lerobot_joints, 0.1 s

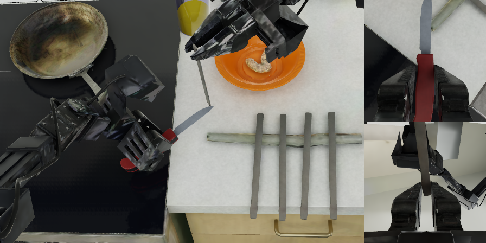R joints -7 47 -10 73 96 45, 467 -150 263, -14 98 -16, -99 -15 -6, 11. L joints -30 57 -19 -48 38 88, 478 -72 67, 9 -60 -80, -98 -18 2, 23. Camera -12 0 854, 54 -12 -84, -40 -91 -13
{"right_j1.pos": -6.7, "right_j2.pos": 46.8, "right_j3.pos": -10.2, "right_j4.pos": 73.3, "right_j5.pos": 96.3, "right_j6.pos": 44.9, "right_grip.pos": 18, "left_j1.pos": -29.5, "left_j2.pos": 57.1, "left_j3.pos": -19.3, "left_j4.pos": -47.7, "left_j5.pos": 37.6, "left_j6.pos": 87.8, "left_grip.pos": 35}

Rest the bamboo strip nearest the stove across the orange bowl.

{"right_j1.pos": -6.2, "right_j2.pos": 46.3, "right_j3.pos": -18.6, "right_j4.pos": 59.4, "right_j5.pos": 91.9, "right_j6.pos": 46.8, "right_grip.pos": 0, "left_j1.pos": -33.3, "left_j2.pos": 55.5, "left_j3.pos": -15.7, "left_j4.pos": -40.8, "left_j5.pos": 28.4, "left_j6.pos": 68.9, "left_grip.pos": 0}
